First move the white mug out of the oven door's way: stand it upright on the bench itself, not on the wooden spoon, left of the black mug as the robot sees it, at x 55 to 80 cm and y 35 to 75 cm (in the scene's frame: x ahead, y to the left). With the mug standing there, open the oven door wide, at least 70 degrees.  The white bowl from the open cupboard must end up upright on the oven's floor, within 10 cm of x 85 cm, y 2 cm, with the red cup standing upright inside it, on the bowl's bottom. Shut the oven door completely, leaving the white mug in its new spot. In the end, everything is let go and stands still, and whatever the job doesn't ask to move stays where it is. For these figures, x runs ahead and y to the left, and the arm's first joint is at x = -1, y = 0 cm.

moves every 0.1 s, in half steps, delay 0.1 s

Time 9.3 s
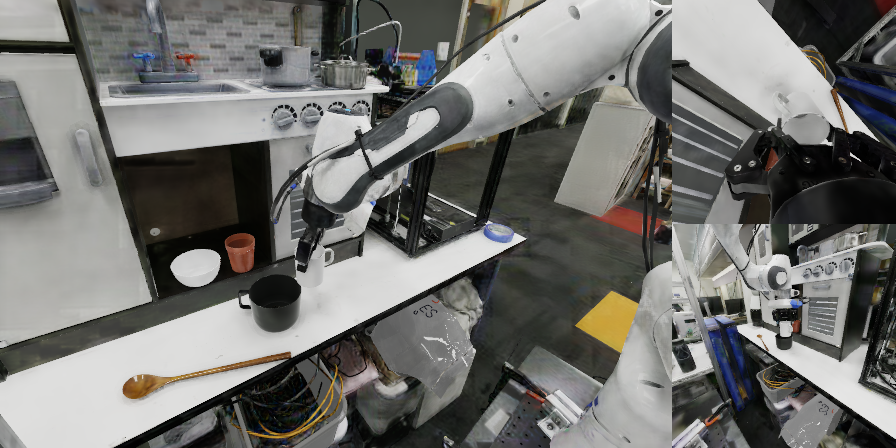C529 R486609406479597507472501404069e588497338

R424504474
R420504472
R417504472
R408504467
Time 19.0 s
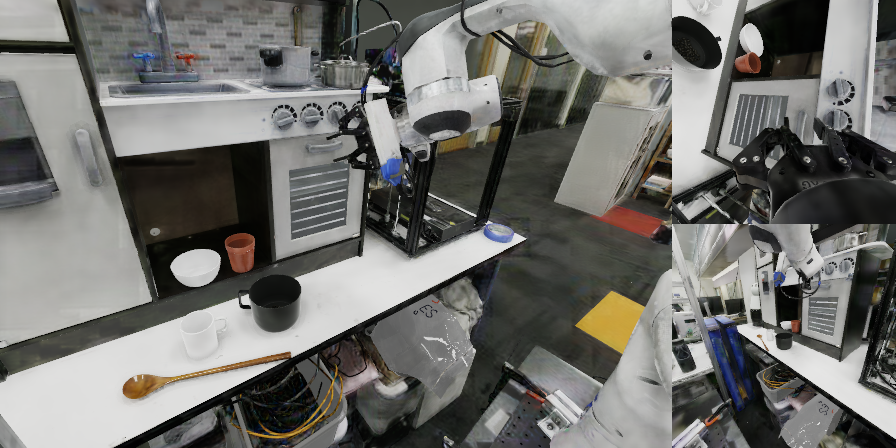C529 R501551438422542547468410528045e612489325

R538486518494518505500
R537488516495516504500
R536488515495516504500
R534490513495514504500
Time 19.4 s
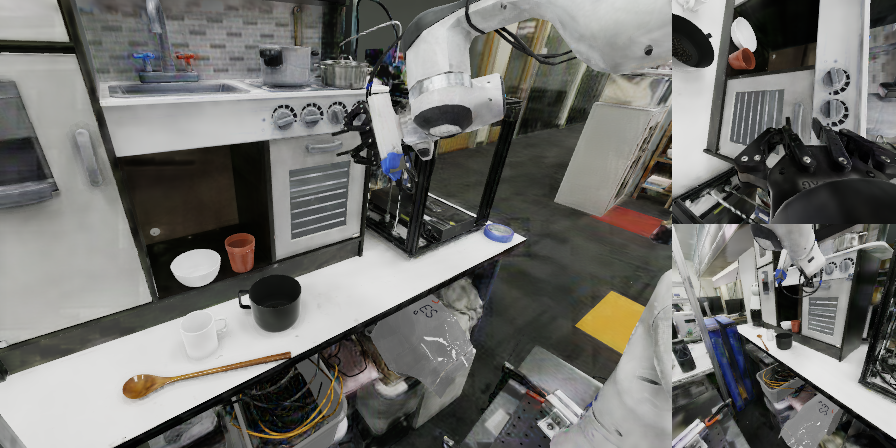C529 R504549440424541550473409532042e613489325

R534490513495514504500
R533492512495512504500
R529494507496510501500
R525496502497510500500
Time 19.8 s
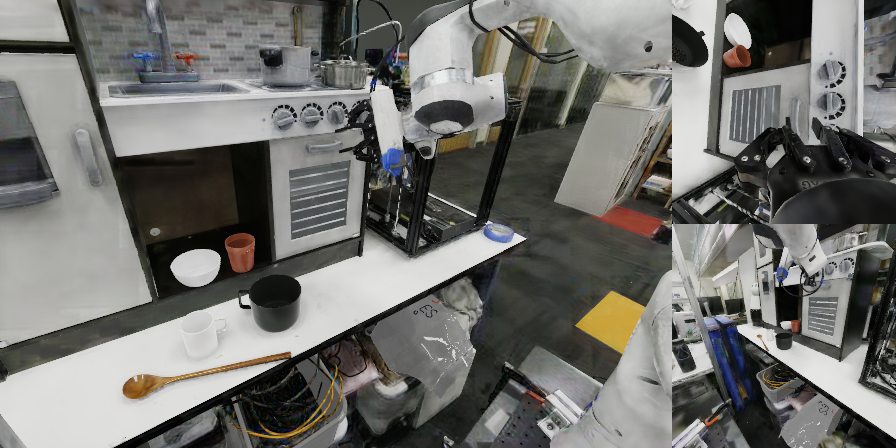C529 R505547442424539552476409534042e613489325

R523498499499508498500
R522500498499508498500
R520500496499506498500
R520500496499506498500
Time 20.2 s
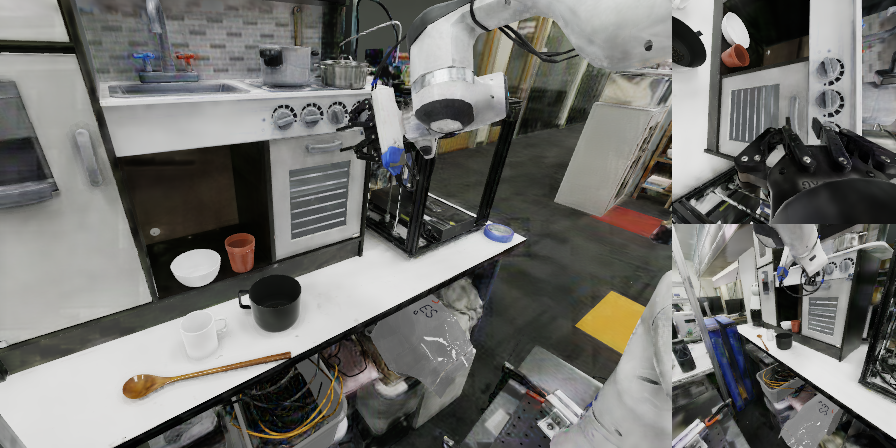C529 R506547443425539553478409535042e613489325

R519500495
R515502493
R508504491
R504506492
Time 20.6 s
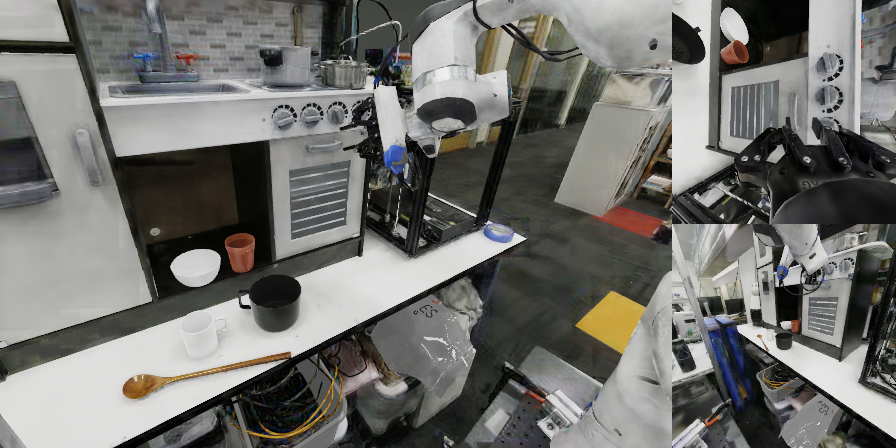C529 R508546443426540555478409536042e614489324

R501504494
R500504497
hold
hold
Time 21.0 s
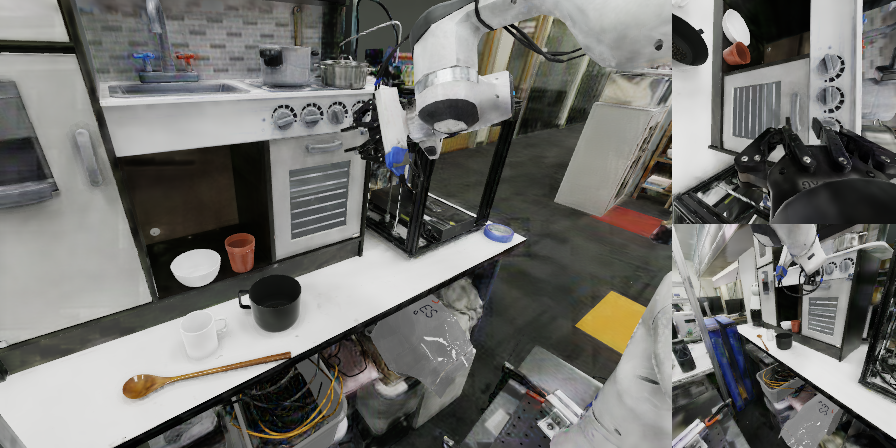C529 R508547442426540555478410536042e614489323

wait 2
R483508514
R469518525
R452530539
R438538554
